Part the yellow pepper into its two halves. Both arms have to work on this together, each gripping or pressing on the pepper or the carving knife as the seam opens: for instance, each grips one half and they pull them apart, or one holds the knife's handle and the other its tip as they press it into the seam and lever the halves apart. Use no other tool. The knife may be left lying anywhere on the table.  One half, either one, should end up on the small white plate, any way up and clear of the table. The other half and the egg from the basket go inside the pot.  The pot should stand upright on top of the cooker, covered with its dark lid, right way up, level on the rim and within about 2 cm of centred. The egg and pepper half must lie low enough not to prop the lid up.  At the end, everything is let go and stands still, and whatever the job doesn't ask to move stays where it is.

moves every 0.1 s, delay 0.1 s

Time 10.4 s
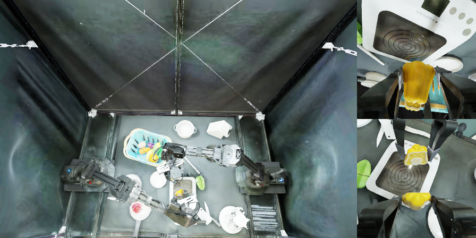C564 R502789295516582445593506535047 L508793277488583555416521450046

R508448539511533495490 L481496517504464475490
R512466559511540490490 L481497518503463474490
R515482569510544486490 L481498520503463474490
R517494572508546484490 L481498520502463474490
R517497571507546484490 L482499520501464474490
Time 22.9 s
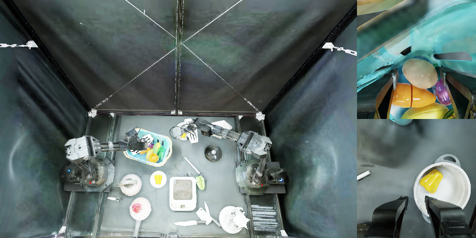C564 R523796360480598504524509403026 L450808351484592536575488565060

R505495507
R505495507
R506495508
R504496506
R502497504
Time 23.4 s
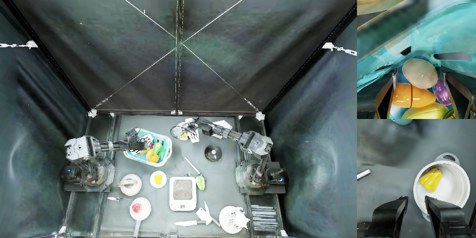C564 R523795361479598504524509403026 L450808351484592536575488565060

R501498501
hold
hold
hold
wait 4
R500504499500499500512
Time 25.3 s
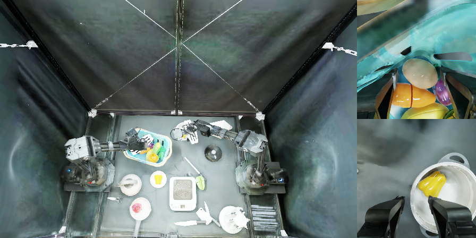C564 R522805362477597504529510405037 L450808351484592536575488565060

R498508496
R498507496
R498507495
R498505496
R500503498
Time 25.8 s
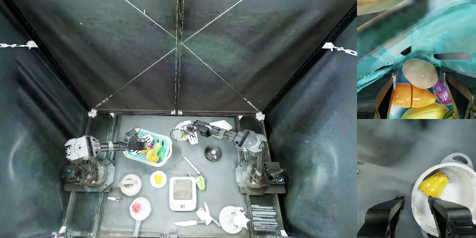C564 R522806362478598503530510405037 L450808351484592536575488565060

R500502499
hold
hold
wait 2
R499499500501500500463
R500499500501500500463
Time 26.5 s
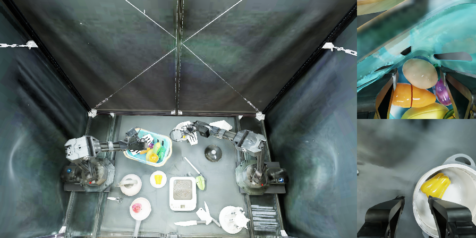C564 R522807361478598503530509405030 L450808351484592536575488565060

R500500500500500500477
hold
hold
hold
R500488500
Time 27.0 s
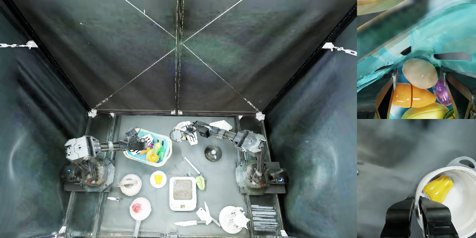C564 R521807361478598503530510405004 L450808351484592536575488565060

R500477500
R500459494
R499445489502499502497
R503455471503496502497
R506471453502494502497
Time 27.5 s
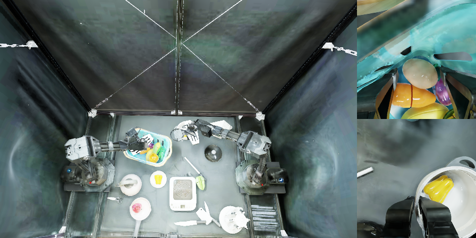C564 R524795356480598502531508405004 L450808351484592536575488565060

R508485442501493502497
R510492439501492501497
R507493440501493502497
R505495440501493501497
R501496439501493501497
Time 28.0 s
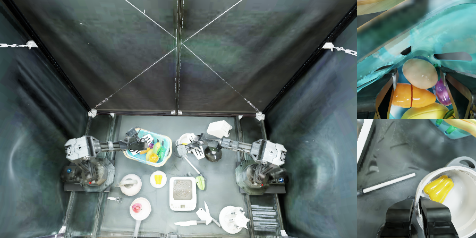C564 R528792330479598500541508409004 L450808351484592536575488565060

R499497439501492501497
R496498439501492501497
R495498440501493501497
R494498440501493501497
R493499440501493501497
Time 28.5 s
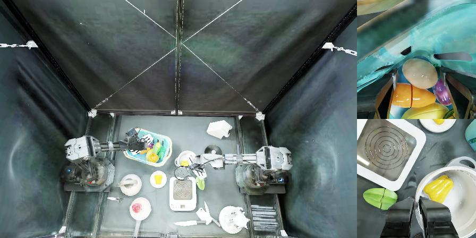C564 R527792305480598499549509413004 L450808351484592536575488565060

R492499439501492501497
R489499440501492501497
R488500442500493501497
R489501446500494501497
R491508464500496501497
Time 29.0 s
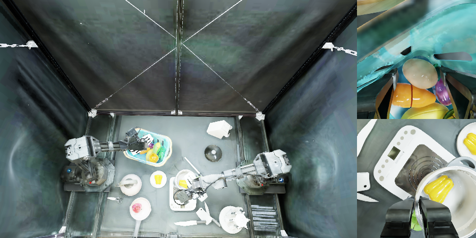C564 R525793277480598497559509419004 L450808351484592536575488565060

R493516479501497501497
R493516493
R494513498
R497508499
R500505500
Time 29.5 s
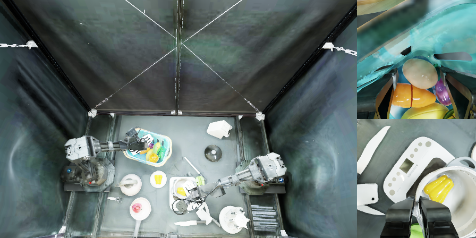C564 R523798272479598497560510421004 L450808351484592536575488565060

R499503499
R499502499
R499502499
hold
hold
hold
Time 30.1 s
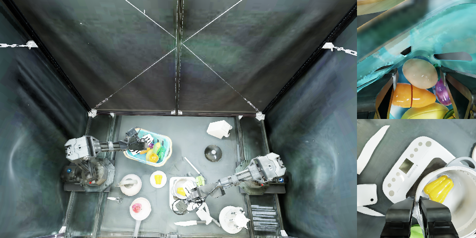C564 R523798272479598497560510421004 L450808351484592536575488565060

hold
hold
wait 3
R500501500499500500533 L500500500500500500470
R500500500500500500533 L500500500500500500470
R500500500500500500523 L499500500500500500480
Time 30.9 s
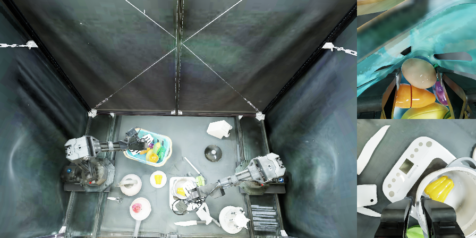C564 R523799271479598497560510421030 L450808351484592536575488565051

R500499501500500500505 L500500500500500500480
L500500500500500500480
R500498501
hold
R504481501498500505500 L501489497
R507463502497500509500 L500479494
R517455517498501510500 L504460491
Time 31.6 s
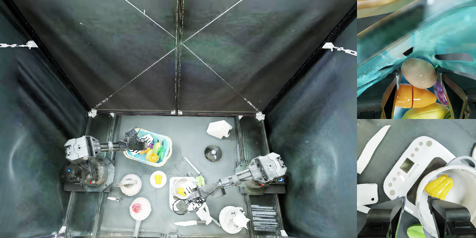C564 R524794272475597496560512421035 L448806351483592535574489566051

R526459532499502508500 L507446488
R534479552502505502500 L510435487
R536496563503508497500 L509430487500502498490
R538507567503510493500 L521438478495512498490
R539510567503512492500 L532447469490522499490
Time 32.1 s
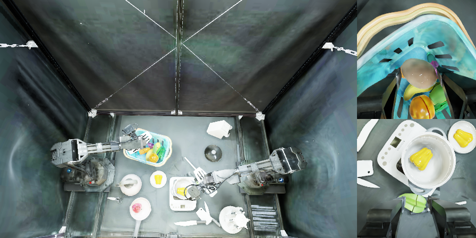C564 R537785292473596499554515417035 L451782345484593534577490562051

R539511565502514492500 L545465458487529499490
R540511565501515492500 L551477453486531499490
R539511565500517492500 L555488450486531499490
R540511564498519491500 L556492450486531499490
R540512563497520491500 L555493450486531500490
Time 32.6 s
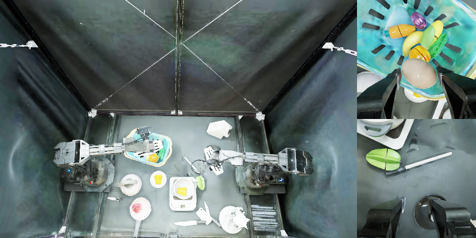C564 R554789321485599506535511407035 L472773325496598518598500521051

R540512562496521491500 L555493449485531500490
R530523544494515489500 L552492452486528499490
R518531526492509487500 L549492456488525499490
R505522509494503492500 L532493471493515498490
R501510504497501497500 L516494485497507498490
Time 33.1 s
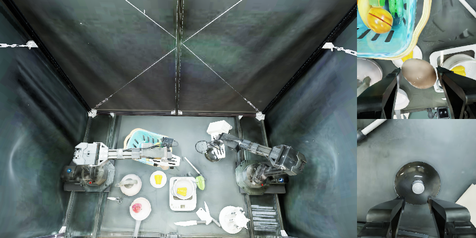C564 R566798338501600500516500401035 L491772307498600501598502481051

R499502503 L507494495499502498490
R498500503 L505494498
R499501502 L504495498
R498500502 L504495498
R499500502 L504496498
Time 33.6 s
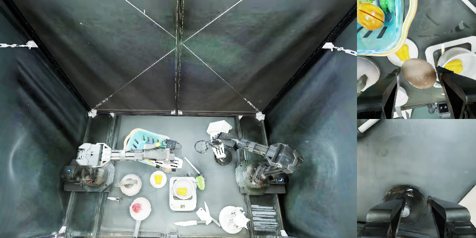C564 R565798338502600499517499401035 L492771306498600500598502480051

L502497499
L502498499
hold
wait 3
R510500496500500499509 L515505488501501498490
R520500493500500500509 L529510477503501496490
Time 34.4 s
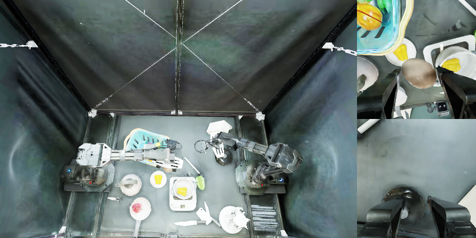C564 R565798339501600499516499401039 L494771305500600500598500479051

R529500490500500499505 L542514465504501493490
R531501489 L549516459505501492490
R531502488 L548523463505499493490
R531502488 L545530468505497494490
R526510490 L529537482503497499490
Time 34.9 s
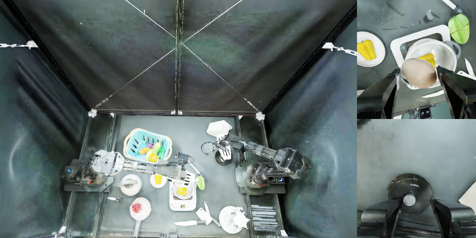C564 R575798335501600499517499401043 L512779290508600506597493478051

R521519491 L515541495502498504490
R513526494 L506534504502498505490
R508528496 L503526507502498504490
R505526496 L502516506501498502490
R504521496 L502511505
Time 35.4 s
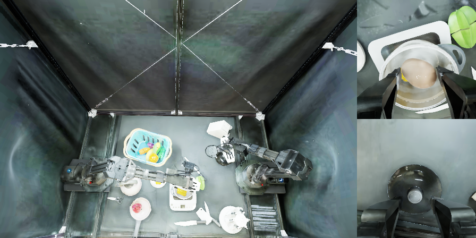C564 R581805333501600500516499401043 L517795286502600509598500478051

R505514496 L502505505
R505508496 L502501506
R504505496 L500500506
R505504496 L500500506
R505504496 L500500506
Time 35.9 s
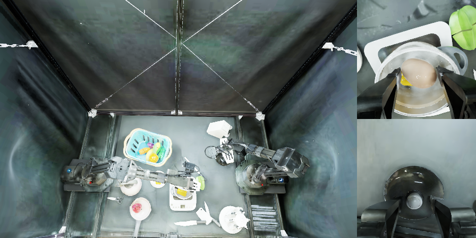C564 R581809333501600500516499401043 L517797286502600509598500478051

R504503496 L500500506
R502502498 L500499506
L499500504
L499500503
hold
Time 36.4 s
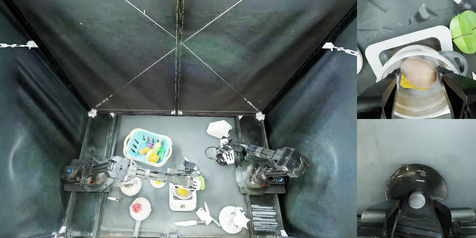C564 R582809333502600499516498401043 L517797287502600509598500480051

hold
hold
R500500500500500500465 L500499499500500501514
R500500500500500500465 L500499500500500501506
R500500500500500500479
R500500500500500501483 L502500499
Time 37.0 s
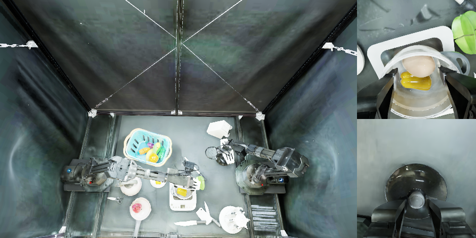C564 R582809333502600499516499401027 L517797287501600509598501480058

R500500499500500500483
R500500500500500500483
hold
R500491500 L500486499
R500481500 L500470497
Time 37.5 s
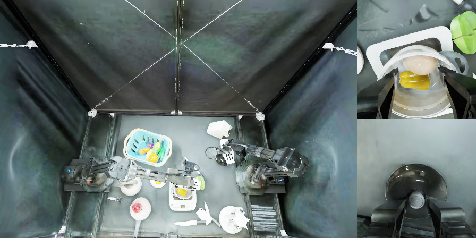C564 R583809332503600499516498401027 L517796287501600509598500480057

R493470497500499501490 L486458498
R486462495501497502490 L474452499
R473465486501493502490 L455459502
R463470478501490502490 L442473505
R457474474501488502490 L435484505
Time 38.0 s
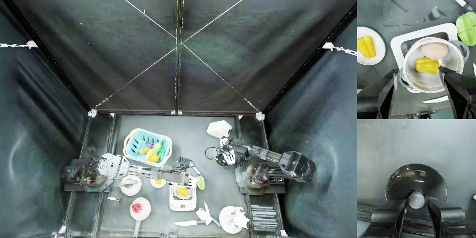C564 R578798328503600498521497402027 L507782289500600510598501481057

R456475473501489501490 L432488505
R457476473501489501490 L431489504
R457476473501489501490 L432490505
R456475473501489502490 L433493505
R457476472500489502490 L434495505
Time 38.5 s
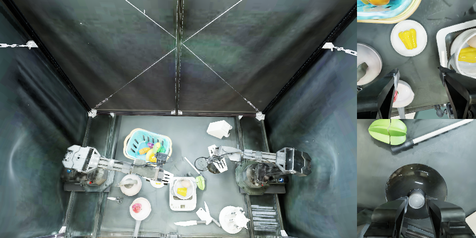C564 R560789315504600499540498408027 L476775293502600509598500481057

R460477474500491502490 L445496504
R464478477500492502490 L455499503
R476484486501495502490 L472502501
R486490494 L485504499
R493493499 L493505498
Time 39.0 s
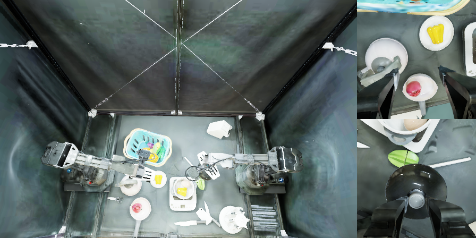C564 R549783307504600500550498413027 L461772295503600509598498481057

R494493500 L495506498
R494493499 L495505498
R494494500 L496505498
R496495499 L497504498
R498497500 L498502499
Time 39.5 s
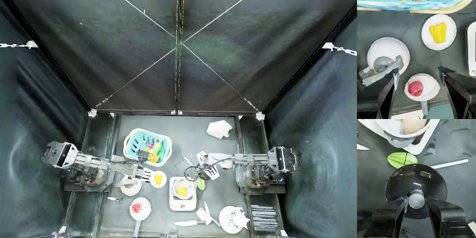C564 R547782307503600500549499413027 L460773294502600509598500480057

R499498499 L499502500
hold
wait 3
R483497488500498500490
R467495475500495500490
R453496463499492500490
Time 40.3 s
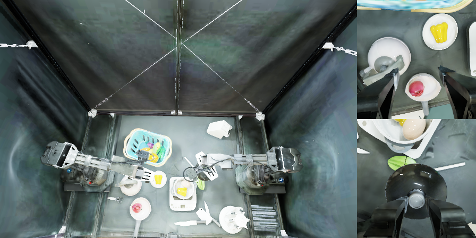C564 R544781305502600500550500414027 L459773294502600509598500480057

R448497458500491499490
R447497458500491499490
R448496458500491499490
R461504469500493499490
R472513479500495500490
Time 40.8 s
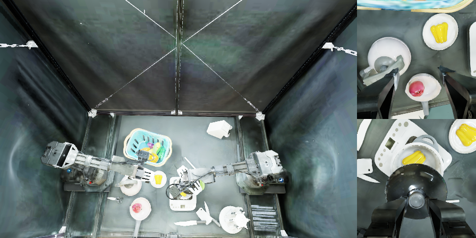C564 R521779287502600500561499421027 L459773294502600509598500480057

R485517491
R493517497
R498514500
R502513501
R504511501
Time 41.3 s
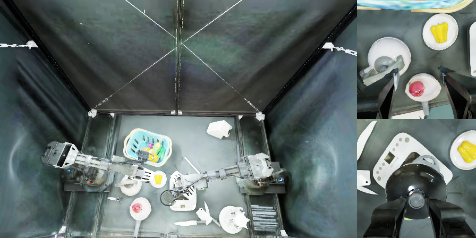C564 R515784283501600500564500423027 L459773294502600509598500480057

R503507501
R503505501
R503505500
R503504501
R503504501
R503504501
R503503501
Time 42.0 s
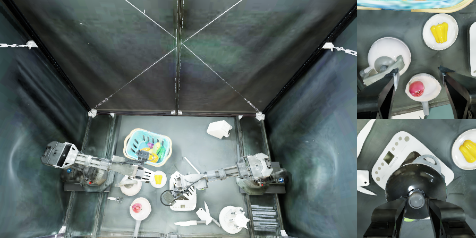C564 R516786283501600500564499423027 L459773294502600509598500480057

hold
hold
hold
hold
R500500500500500500520
R500500500500500500520
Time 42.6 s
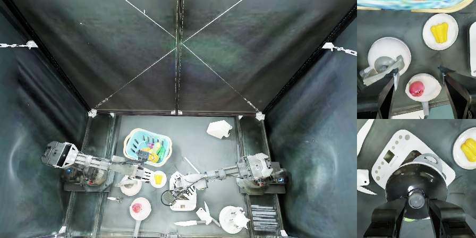C564 R516787283502600500564499423028 L459773294502600509598500480057

R499499500500500500515
hold
hold
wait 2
R500485500
R500469501
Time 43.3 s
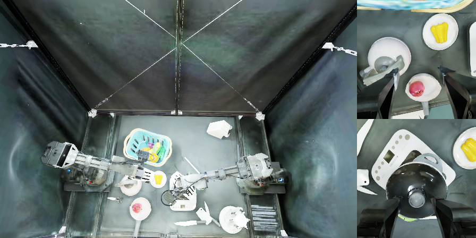C564 R517786283502600501564499423045 L459773294502600509598500480057

R520466503
R540468507
R556478510
R564489510
R566494510
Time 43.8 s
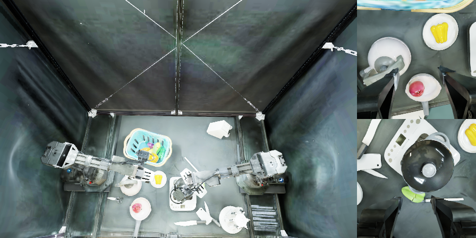C564 R531776285503600501564499423045 L459773294502600509598500480057

R566496511
R565497511
R564498511
R554500509
R545501507
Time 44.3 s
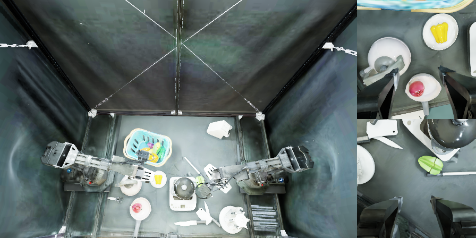C564 R558773290501600500564500423045 L459773294502600509598500480057

R526502503
R512503501
R505504500
R503504500
R503504500
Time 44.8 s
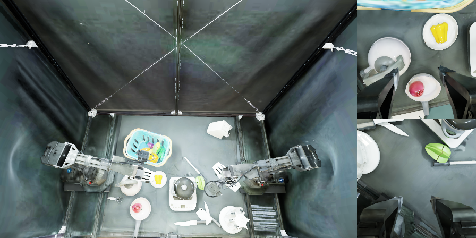C564 R567773291501600500564500423045 L459773294502600509598500480057

R502503500
R501502500
hold
hold
hold
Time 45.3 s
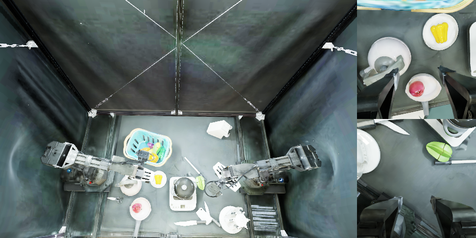C564 R567773291502600500564499423045 L459773294502600509598500480057

hold
hold
hold
hold
hold
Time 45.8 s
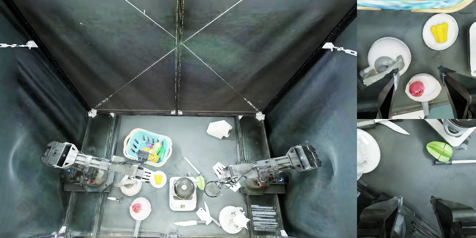C564 R567773291502600500564499423045 L459773294502600509598500480057

hold
hold
hold
hold
hold
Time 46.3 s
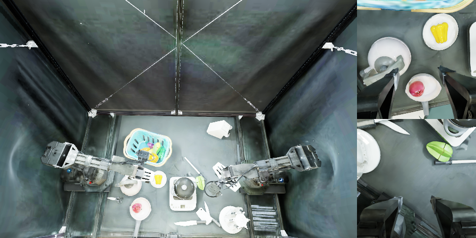C564 R567773291502600500564499423045 L459773294502600509598500480057

done
